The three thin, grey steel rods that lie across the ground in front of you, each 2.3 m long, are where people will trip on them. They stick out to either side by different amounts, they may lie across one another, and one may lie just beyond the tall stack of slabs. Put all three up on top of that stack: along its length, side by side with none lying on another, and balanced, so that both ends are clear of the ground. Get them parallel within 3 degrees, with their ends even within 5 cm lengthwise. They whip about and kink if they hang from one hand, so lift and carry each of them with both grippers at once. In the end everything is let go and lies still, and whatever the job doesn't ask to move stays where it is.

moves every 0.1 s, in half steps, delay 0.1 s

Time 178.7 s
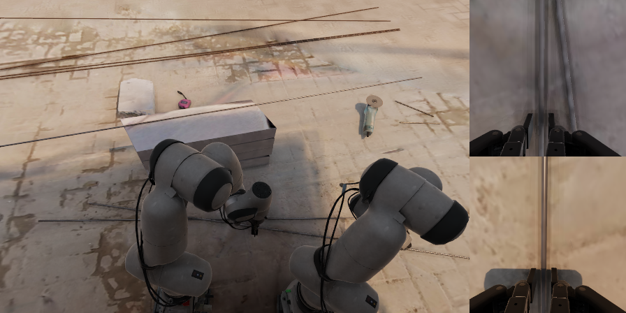C556 R655804345500600499487499401022e605640320 L532803362501600499513501599022e480640335

L498496502
L498496502
L498496500
L498496500
L498496500
L498496500
L498496500
L498496500
L498496500
L498496500
L498496500
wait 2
L498500496
L496500496
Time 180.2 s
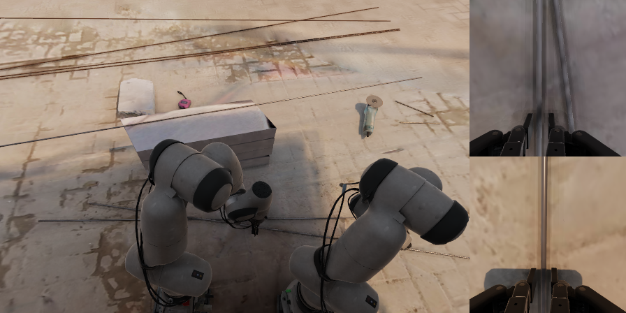C556 R655804345500600499487499401022e605640320 L532803362501600500514500599022e480640334

L496500496
R498498498500500500478 L496500496500500502478
R498498498500500500478 L496500496500500502478
R498498498500500500482 L496500498500500502482
R498498498500500500491 L498500498500500502492
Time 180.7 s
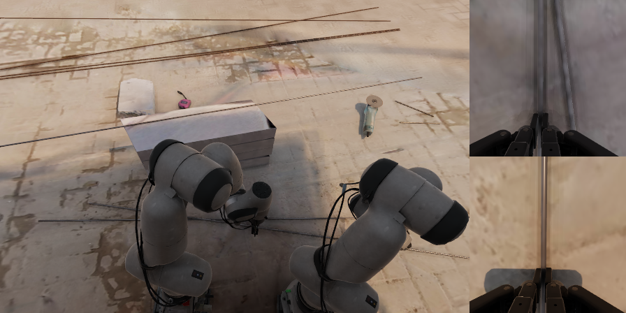C556 R655804345500600499487499401005e605640320 L532803362501600500514500599005e479640334

R500498500500500500495 L498500502500500500495
R500498500500500500495 L498500502500500500495
R500498500500500500495 L498500502500500500495
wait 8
R500478500 L498480502
R500456500 L498462502
R491420509 L489426507
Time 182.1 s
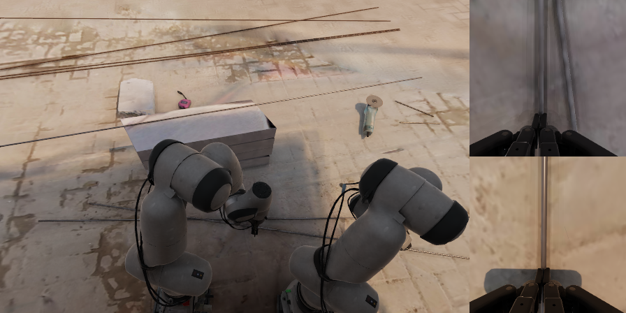C556 R655802344500600498487498401005e602638317 L532801361500600498514502599005e477638330

R482390518 L481396512502498500495
R450368543504498502495 L449374529506496501495
R421360560506496501495 L418364542510496501495
R393364577508494501495 L389366553514494503495
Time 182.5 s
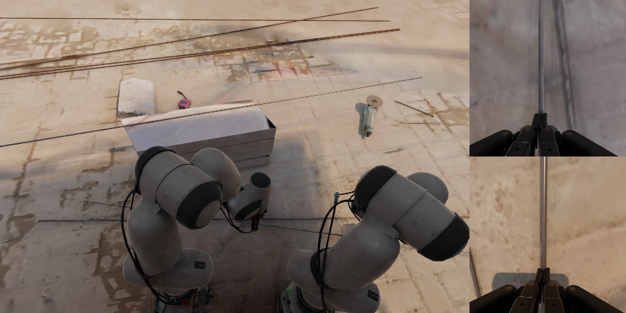C556 R652789349501600498488498401005e594633306 L528788363501600494512505599005e474633316

R380372584508494501495 L375370558514494503495e479482285
R378378586506494501495 L373376559514494501495e470498316
R382382586504494500495 L379380558512494499495
R390384585502492498495 L387386553508492497495
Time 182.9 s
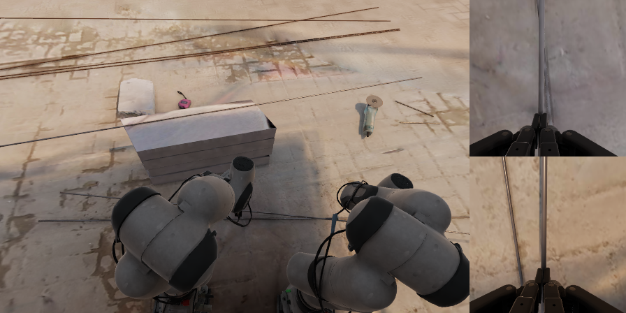C556 R630771363499600501492501400005e584629285 L505769373498600499507501600005e472630288

R396384584502492496495 L392390551508492495495
R396384586502492496495 L393390555508494495495
R394384593502494498495 L391388561508494497495
R393386597500494500495 L390386565508494497495
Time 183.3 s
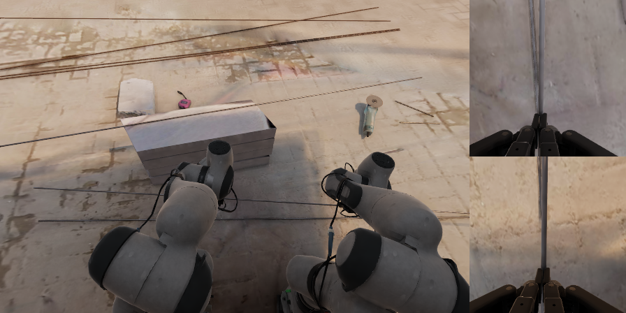C556 R614758373500600503497503400005e579630276 L490757378499600500503500600005e470632276

R391386599500494500495 L390384569506494497495
R391386603500494500495 L391384573506494497495
R389386603498494500495 L391384575506494497495
R390388605498494500495 L389384575506494497495
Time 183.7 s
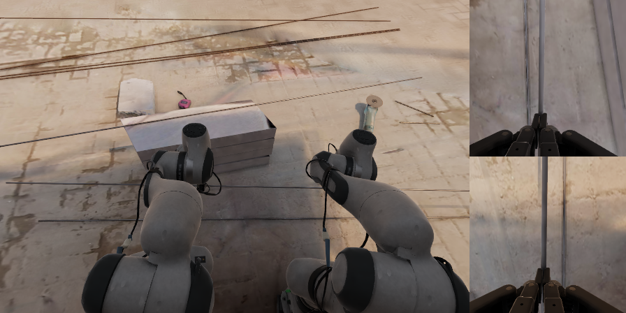C556 R597743386500600505501505400005e577630273 L472742385499600502499498600005e470634270

R388388607498494500495 L389384577504494498495
R384392610498494500495 L385386579504494500495
R382396614496494500495 L383388582504494500495
R377408618496494500495 L378400586502494500495
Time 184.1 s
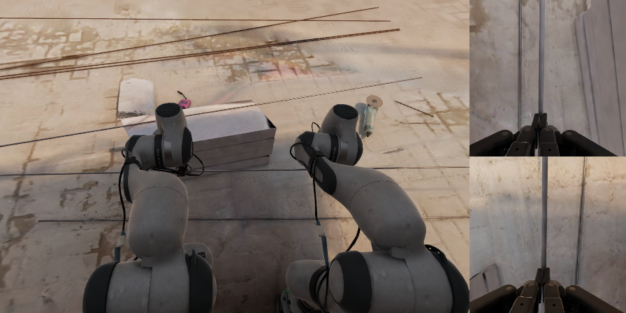C556 R578725399500600508506508400005e576630277 L453724392499600506494494600005e470633273

R371416623494492501495 L374412591502494498495
R364434628494492503495 L367430595500494498495
R358446632494492503495 L363444600500494498495
R355466637494492503495 L357462602500494498495
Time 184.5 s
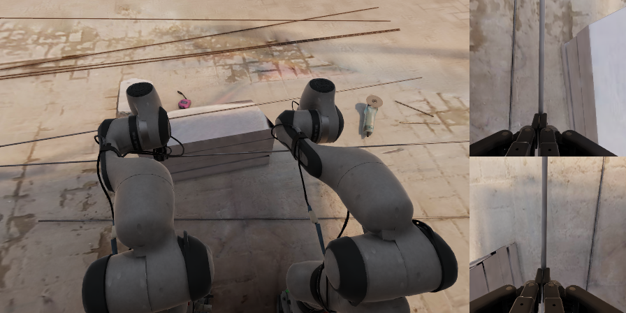C556 R561714411501600510510510401005e575629287 L437714399499600507490493599005e468631279

R351480639494492503495 L355476604500494498495
R349492641494492503495 L353490605500494498495
R347500641494492501495 L353500605500492498495
R347502643494492501495 L352504607500492498495
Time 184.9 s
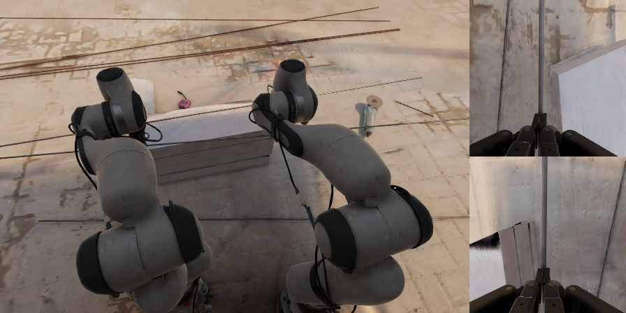C556 R540712427499599510515510402005e572631304 L417710408498600508485492599005e462629292

R345504644496492500495 L352506609500492498495
R347504643496492500495 L352506611502494500495
R347506641496494500495 L352506611502494500495
R360516630496494500495 L366516605502494500495
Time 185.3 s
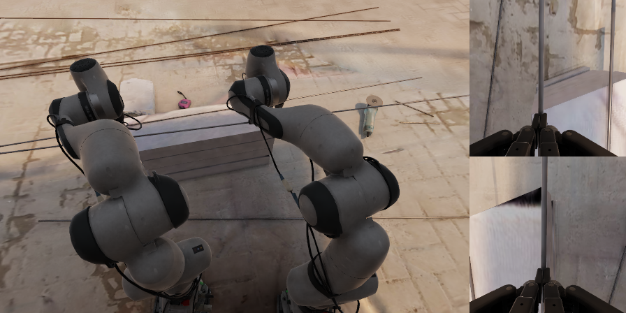C556 R519711443499599510520511403005e566638324 L396710417498600509480491598005e455629306

R371526621496496500495 L377526598
R403546600496498500495 L406546586502496498495
R428560581496498500495 L429560575
R456562561 L456562563
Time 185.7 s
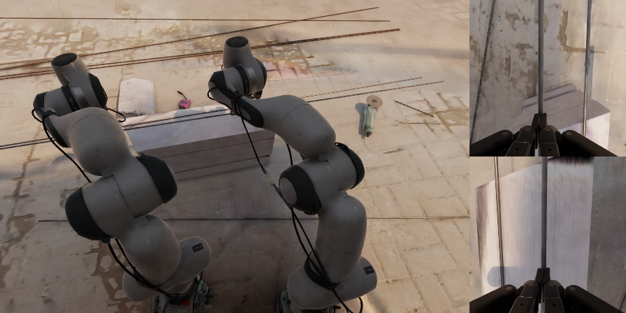C556 R503715454498599510524510403005e560648339 L382714424497600508476492597005e448632317

R474556545 L471558555
R485538532 L480540546
R488522525 L484522542506502499495
R488512523 L484512540506502501495
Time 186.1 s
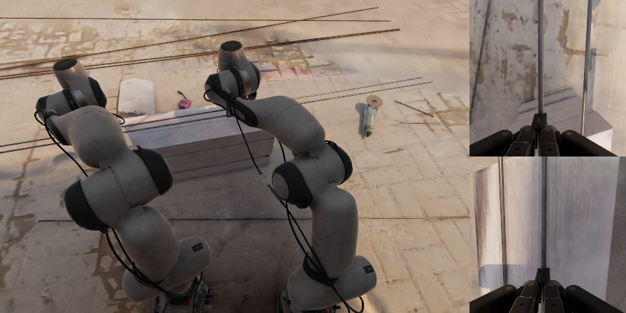C556 R501721457498600508524509403005e557653344 L380720426498600507476493597005e445634321

R488508523 L486508538506502501495
R490508521 L486510538506502501495
R490510521 L485512536506502501495
R494506517 L487512533
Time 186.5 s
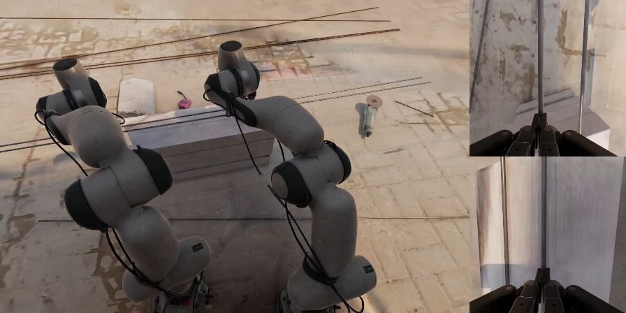C556 R500722459498600509524509403005e557655345 L379720428498600508476491597005e445634323

R495502511 L490508525
R498496504 L496504517
R502492498 L499500508
R501492494
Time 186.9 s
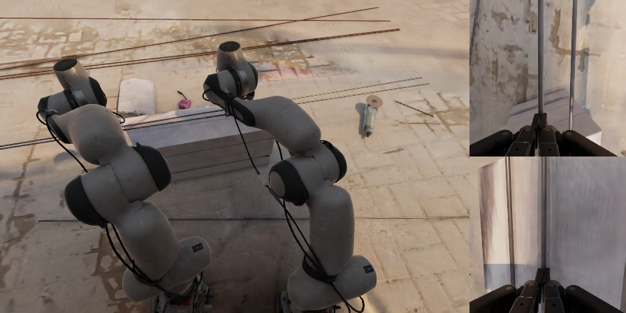C556 R500723461498600509523509403005e556657347 L378721431498600510477490597005e444635324

R501492494
R501494494 L499500494
R501496494 L499502494
R501496494 L501502494
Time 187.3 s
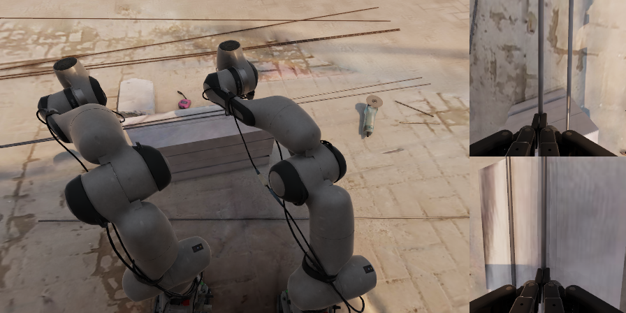C556 R500723461498600509523509403005e556657347 L378721432498599510477490597005e444635325

R501496494 L501502494
R501496494 L501502494
R503504494 L502508496
R503510494 L502516496
R503518494 L502524496
R504524496 L502530496
R502526496 L502532498
R502526500 L502530500
R500524502 L500526502
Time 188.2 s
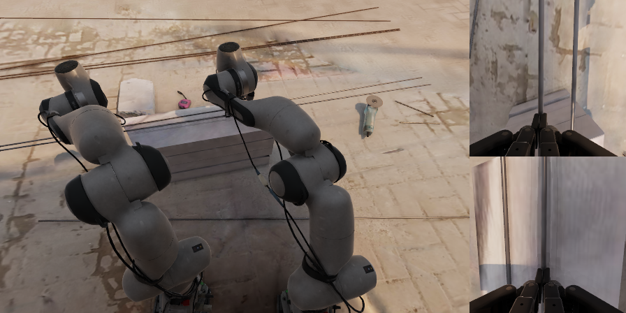C556 R500725460499600507523508403005e556657347 L378724431498600509477491597005e444635325

R500522502 L500522502
R500518504 L500518502
R500516504 L500514502
R500512504 L500512504
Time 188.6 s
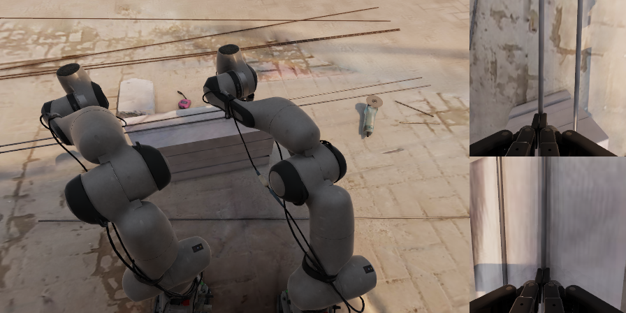C556 R500727459499600507523507403005e556657347 L378726431498600509477491597005e443635325

R500510504 L500510504
R500510504 L500508504
R500510504 L500508504
R502508502 L502508502
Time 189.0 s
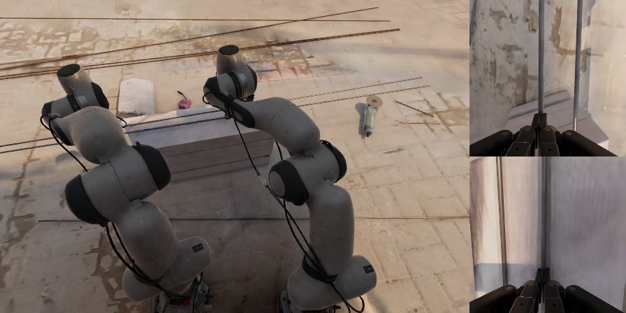C556 R499727460498600508523508403005e556657347 L378727431498600510477490597005e443635325

R504506500 L502506500
R504506500 L502504500
R504506500 L502504500
R504506500
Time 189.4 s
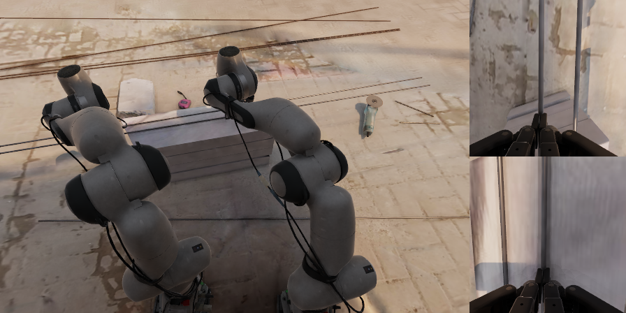C556 R499727460498600509523510403005e556656346 L378727431498599510477490597005e443635325

R502506500
R504506500
R504506500
R502506500
R502506500
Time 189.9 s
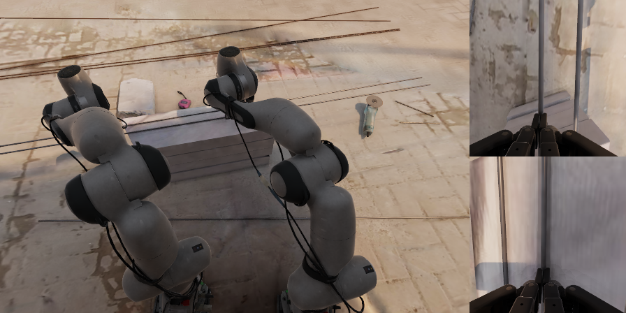C556 R499727460498600509523510403005e557655346 L378728431498600510477490597005e443635325

R502506500
R502506500
R502506500
R502506500500500500517 L502500500500500498517
R502506500500500500517 L502500500500500498517
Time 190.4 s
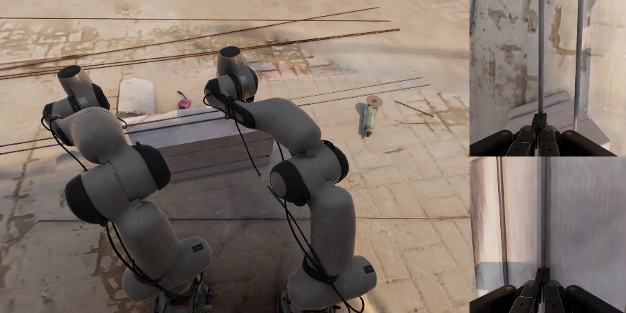C556 R499727460497600509523510403006e557655346 L378728431498600510477490597006e443635325

R502506500500500500516 L502498500500500498516
R499508494498500498507 L500498500500500500506
R497508490
R497508490
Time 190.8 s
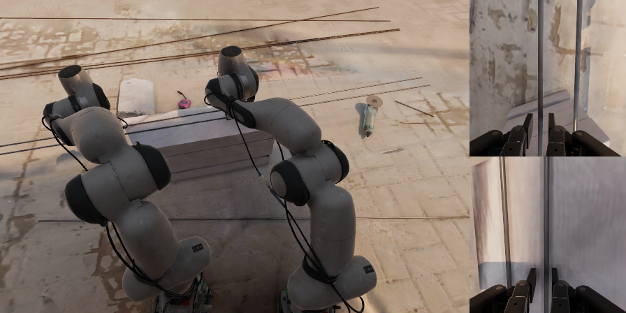C556 R500727461497599510522511403022e557655346 L378727431498599510477490597022e443635325

R497508490
R497508490
R497508490
R497508490
R497508490
R497508490
R497508490
R497508490
R497508490
R497508490
R497508492
R497508490
R497508490
R497494490 L502488498
R497480490 L502476498
R506450483 L507450493
R516420478 L517428486
R550418455 L552430461
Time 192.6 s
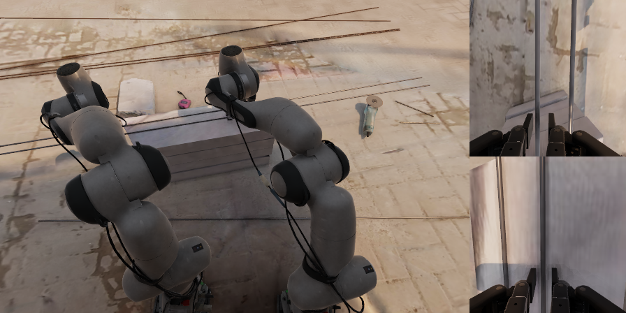C556 R503725459499600509522509403022e558653344 L378723432497599511477489597022e444634323

R582428430 L585440440496502498500
R613452403498502502500 L616466416494504499500
R633474385498504502500 L635488398492506499500
R638486374500504502500 L644502388492506501500
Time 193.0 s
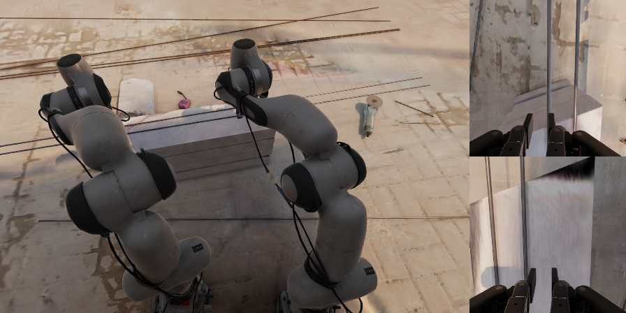C556 R518717451499600507520507402022e564644334 L391714426499599510479490597022e450631315

R636494370500504502500 L645510381492506503500
R632508371502504502500 L643518380494506503500
R626520373502504502500 L641526378494506503500
R619542382504504502500 L633546383494506505500
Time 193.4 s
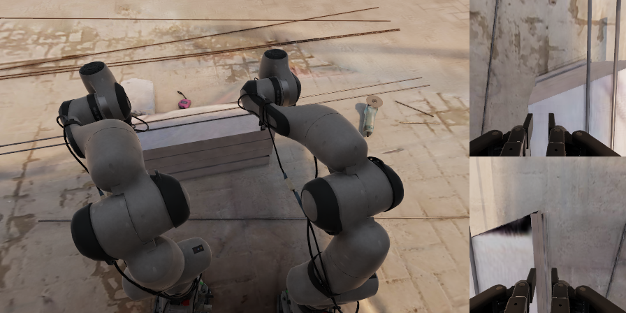C556 R544719431499600503516503401022e572633313 L415715412501600507482493598022e460629298

R612558389504504502500 L628562387496506504500
R603578400504504502500 L617586398498506504500
R596590410 L606602409500506502500
R589600419504502502500 L595620420500506502500
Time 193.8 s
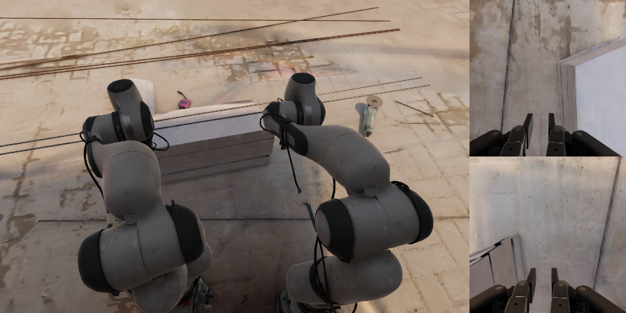C556 R564733415500600501512501401022e575629300 L432727399499600503486497599022e466630286

R585604425506502501500 L590628429500506500500
R586604431506502501500 L586634435502506500500
R586602435506502499500 L585634440502506500500
R586598437504502500500 L583634440502506500500
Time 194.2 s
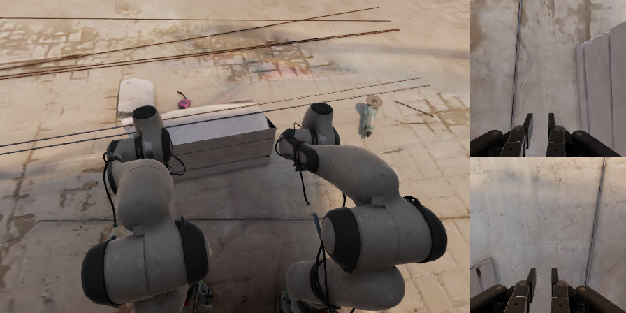C556 R580753401499600500508500400022e577629296 L444746390499600502490498599022e468630282

R589598441504502500500 L583632440500506500500
R591598445504502498500 L581632442500506498500
R596600451504502498500 L581632446500506498500
R598606454504502496500 L581636448498506498500
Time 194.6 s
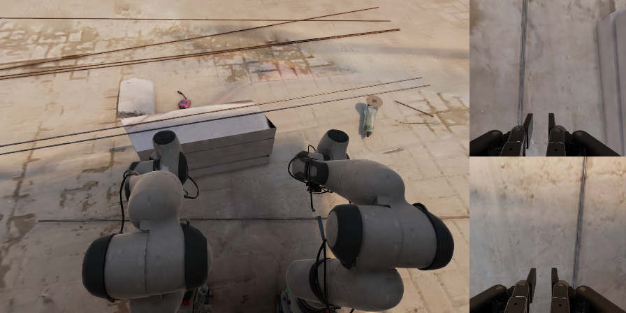C556 R592768389498600499504499400022e579629297 L454762383499600502493498600022e468630285

R602610456 L583638448498508498500
R601610462502500496500 L582636450498506498500
R599608466 L580632450496506498500
R586594480 L570616457496504496500
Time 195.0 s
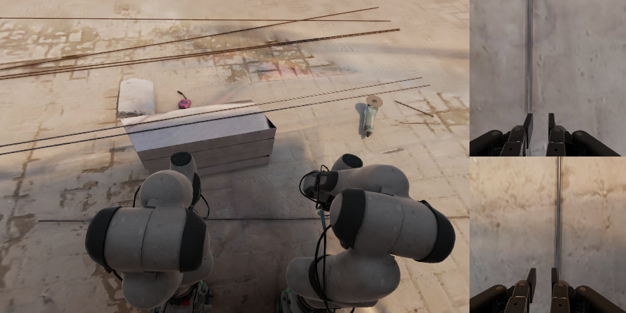C556 R609786375498600499500499400022e584631306 L466783375499600501497499600022e466629299

R575582489502496496500 L563602462
R559562504502496496500 L547578471
R546546516502494496500 L538562476
R529526527504494496500 L525540484
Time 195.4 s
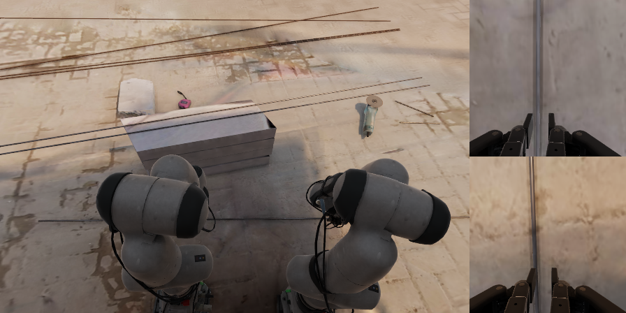C556 R616796369498600498499498400022e587633314 L472793372500600500497500600022e465630312

R520510538504494498500 L513522491
R512500545506494497500 L506512495
R511496547506494497500 L504504498
R511496547506494497500
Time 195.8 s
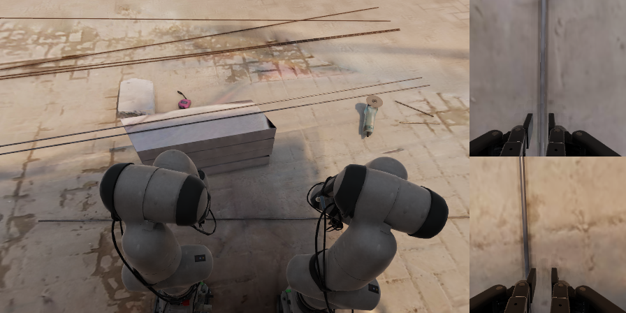C556 R618797368499600498500498400022e588634317 L474796371501600499497501600022e464631317

R509496547506494497500
R506498542504494498500 L502504498
R503502530 L502504498
R501504514 L500504496
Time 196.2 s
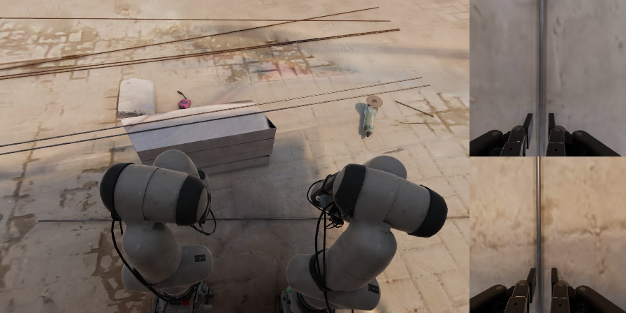C556 R619796373500600500502500400022e588635318 L474796371501600500498500600022e464631317

R502506504 L498502496
R502504498
hold
hold
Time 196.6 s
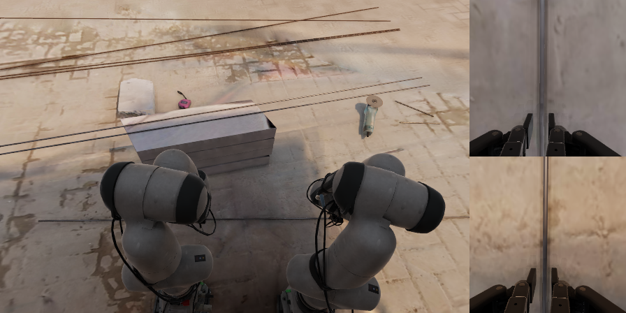C556 R619797374500600499502499400022e589635319 L474796370501600499498501600022e464631318

R498496498
R498496498
R498496498
R498496498
R498496498
R498496498
R498496498
R498496498
R498496498
R498496498
R498496498
R498498496
R498498496
R498500496
